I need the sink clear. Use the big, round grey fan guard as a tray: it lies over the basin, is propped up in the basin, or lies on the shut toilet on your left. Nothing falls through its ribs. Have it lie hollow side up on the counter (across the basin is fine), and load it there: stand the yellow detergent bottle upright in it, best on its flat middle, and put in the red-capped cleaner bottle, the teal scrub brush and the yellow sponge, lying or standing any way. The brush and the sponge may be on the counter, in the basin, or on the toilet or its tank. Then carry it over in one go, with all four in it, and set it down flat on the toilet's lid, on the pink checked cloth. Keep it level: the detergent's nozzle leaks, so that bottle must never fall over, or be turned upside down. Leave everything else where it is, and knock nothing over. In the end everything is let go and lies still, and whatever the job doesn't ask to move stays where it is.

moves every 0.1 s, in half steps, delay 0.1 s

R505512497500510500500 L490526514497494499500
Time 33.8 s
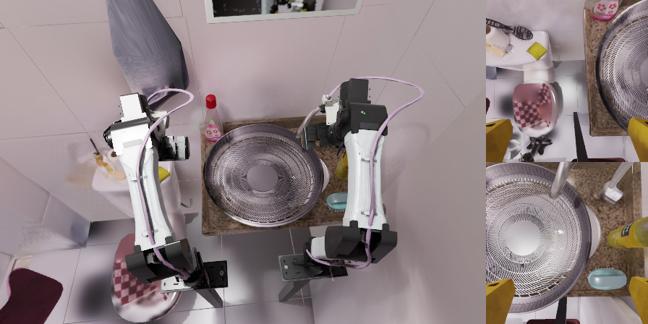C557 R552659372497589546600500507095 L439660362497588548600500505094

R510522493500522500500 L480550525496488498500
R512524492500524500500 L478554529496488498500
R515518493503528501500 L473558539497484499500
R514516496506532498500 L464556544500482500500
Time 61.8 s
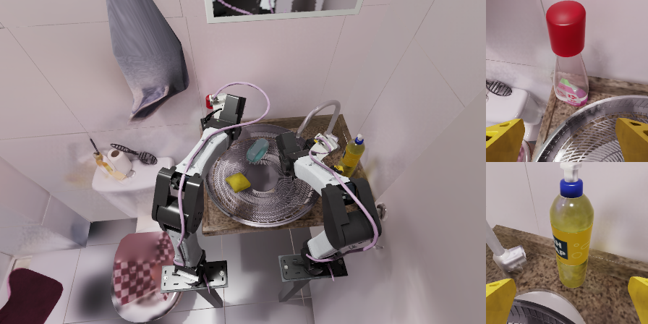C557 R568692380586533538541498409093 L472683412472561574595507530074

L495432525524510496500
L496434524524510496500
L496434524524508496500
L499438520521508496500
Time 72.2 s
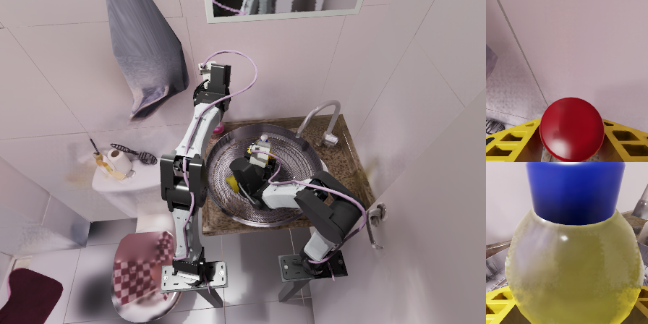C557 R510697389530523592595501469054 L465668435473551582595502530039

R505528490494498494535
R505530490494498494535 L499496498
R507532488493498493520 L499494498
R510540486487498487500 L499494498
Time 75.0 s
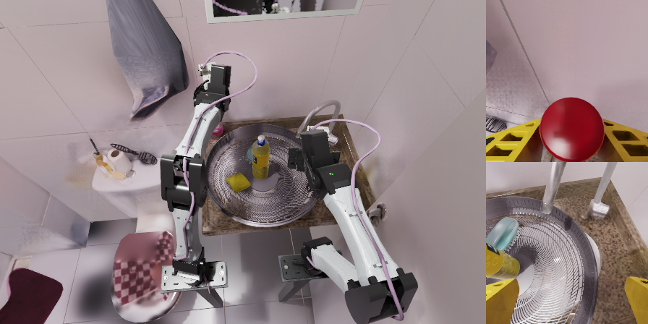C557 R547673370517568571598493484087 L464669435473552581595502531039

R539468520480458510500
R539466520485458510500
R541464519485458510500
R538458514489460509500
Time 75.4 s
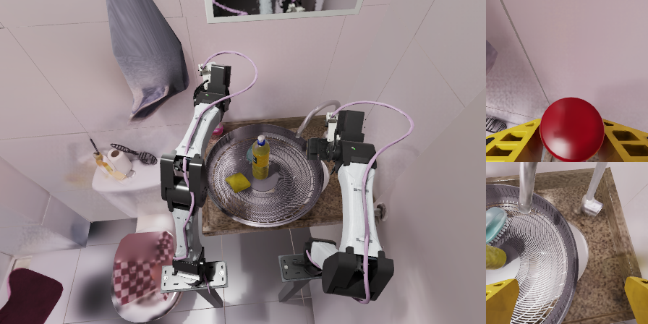C557 R560671374508578562600494495087 L464669435473551581595502531039

R530460514491464508500
R520470506491468508500
R502478499494476509500
R500478496495480508500
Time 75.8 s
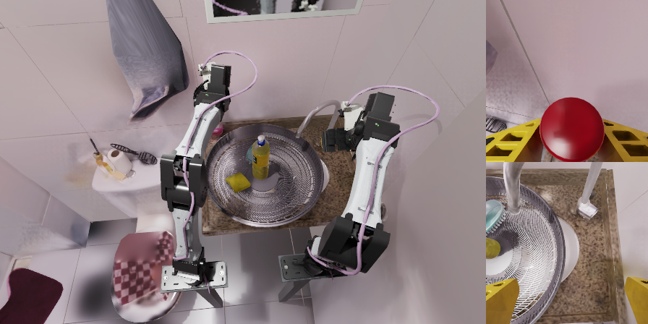C557 R568667378501582557600495506087 L464669435473551581595502531039

R501476494497484507500
R509474499498488508500
R510476501500490507500
R504480500500490507500
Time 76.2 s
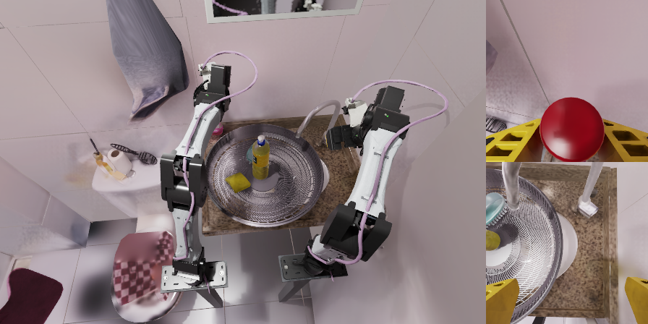C557 R571665378496585553599496513087 L464669435473551581595502531039

R502480499500490507500
R502478499500492507500
R504478500500492507500
R502480499501494509500
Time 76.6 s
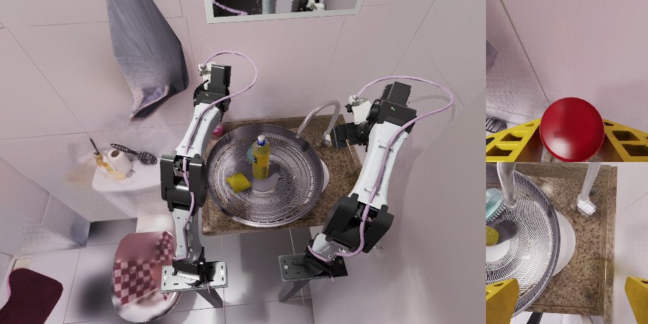C557 R573664379495586550599496516087 L464669435473551581595502531039

R495484496503496508500
R490486495504496509500
R490484495505496508500
R491484497505496508500
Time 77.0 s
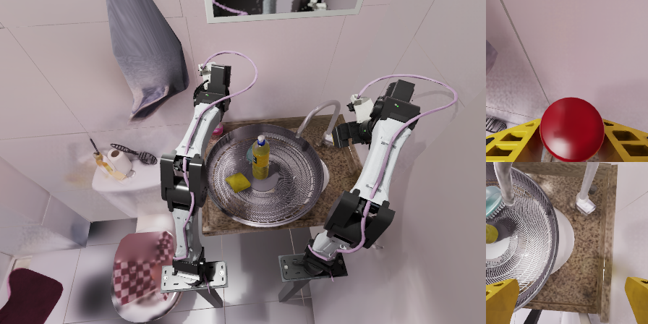C557 R574664379494587549598497518087 L464669435473551581595502531039

R492484498505498508500
R493486500506498506500
R493490500
R494494499
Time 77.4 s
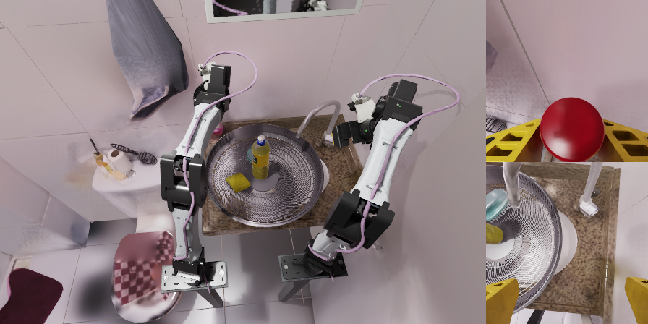C557 R574663379491586550598499519087 L464669435473551581595502531039

R499496498
R500496500
R502496499
R500496500
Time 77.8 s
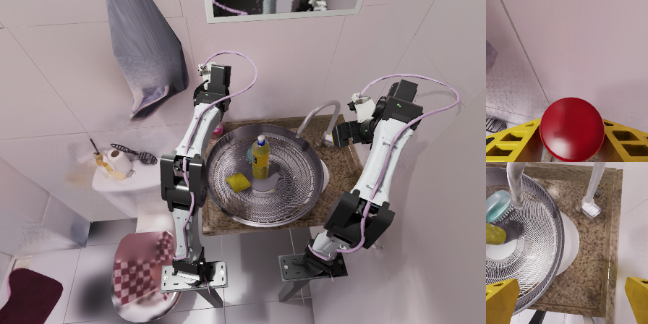C557 R573662379490585551598501519087 L464669435473551581595502531039

hold
R500496500
R502496499
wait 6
L501480487
L503460475500504500500
L504448447500508500500
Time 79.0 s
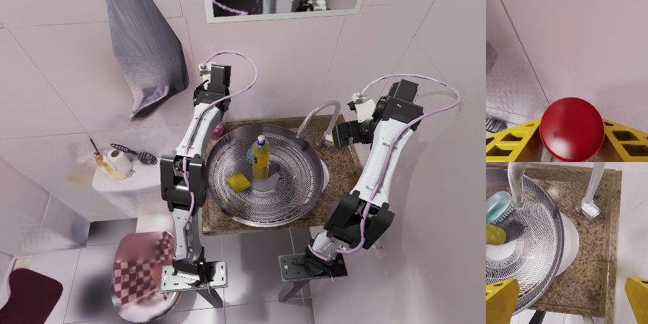C557 R573662379490585551598500519087 L464668435473551581595502531039

L506442425499510498500
L511454417497512499500
L516484411490516499500
L522516412486518500500
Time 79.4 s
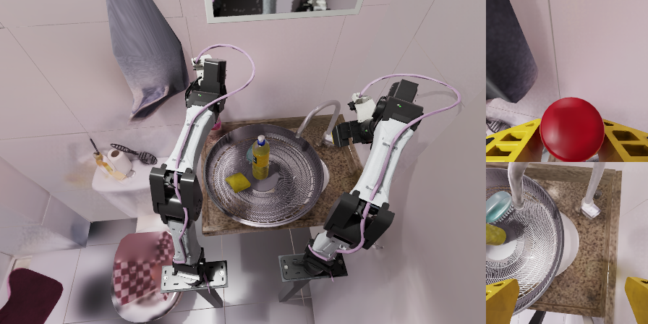C557 R573662379490585551598500519087 L463653425474546585596498530039

L532536410481520500500
L531540437482518502500
L534534438484518501500
L535534432487516501500
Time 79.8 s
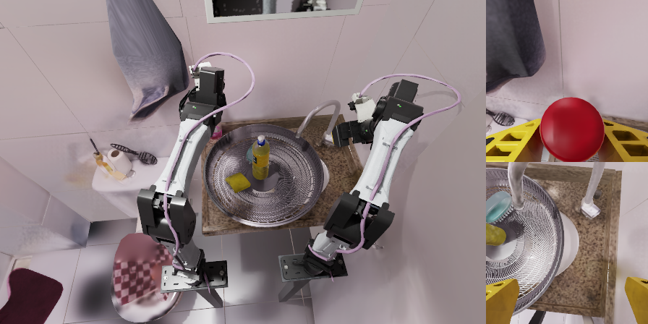C557 R573662379490585551598500519087 L465651413480547586597498524039

L539540413486518500500
L533536433487516501500
L533536436488514500500
L537544436488512500500
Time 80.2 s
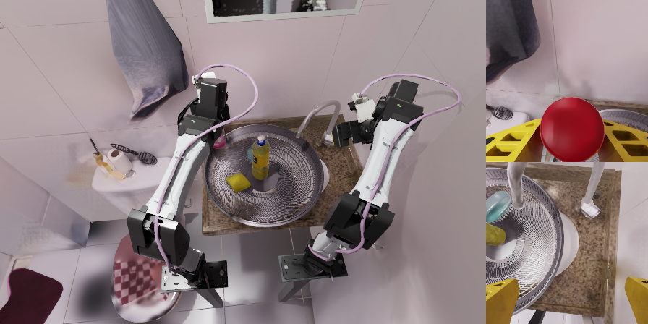C557 R573662379490585551598500519087 L468650401485547587598498518039

L547556422486514500500
L534546442487510501500
L531542444488508500500
L534550442489506502500
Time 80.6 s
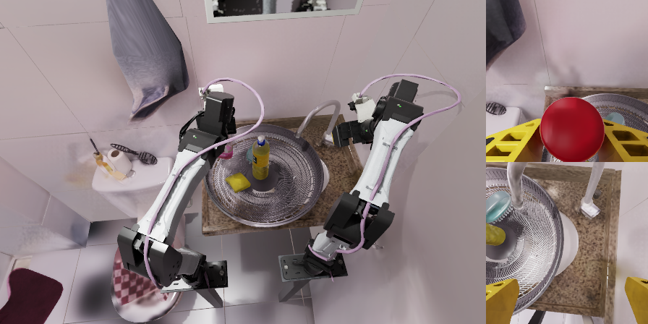C557 R573662379490585551598500519087 L475652391493548587599496510039

L547562429487508501500
L536554446487506501500
L535550451488502503500
L540554451489500505500
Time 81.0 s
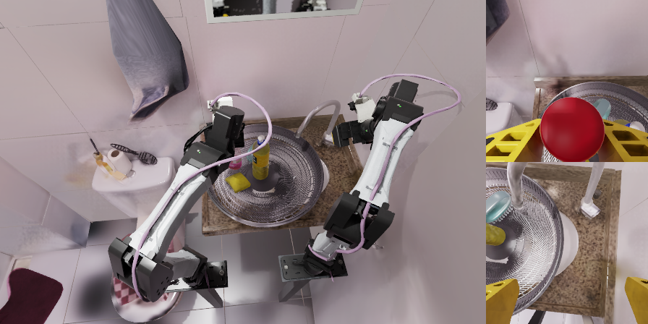C557 R573662379490585551598500519087 L482654382499548588600495504039

L551564439487502506500
L536560453487502506500
L532556461487498506500
L540556462490496507500
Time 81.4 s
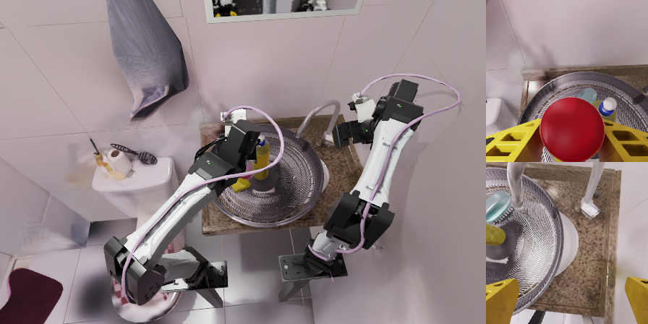C557 R573662379490585551598500519087 L491657374504549587600493500039

L556562454488500508500
L542564466488500508500
L541566478488496510500
L549568483489496512500
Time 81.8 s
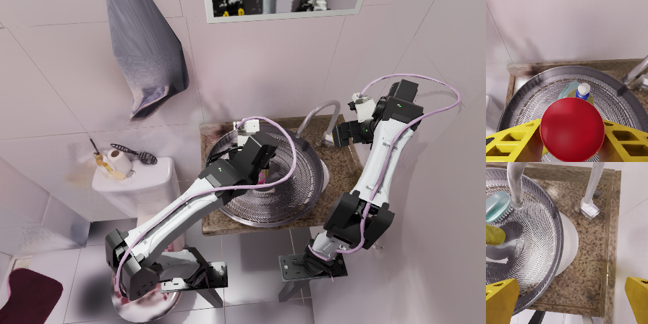C557 R573662379490585551598500519087 L500659368508549587599490496039

L566570481489498512500
L551558484489500509500
L549544499493498507500
L554532510496498505500
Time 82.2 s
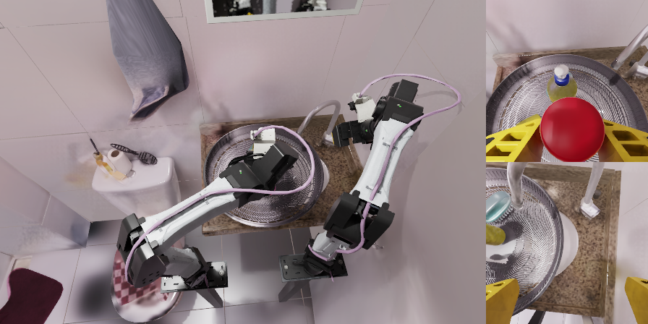C557 R573662379490585551598500519087 L510666365509552585599492494039

L573534517497502507500
L581538529496504505500
L578536540496506505500
L571532547497506502500
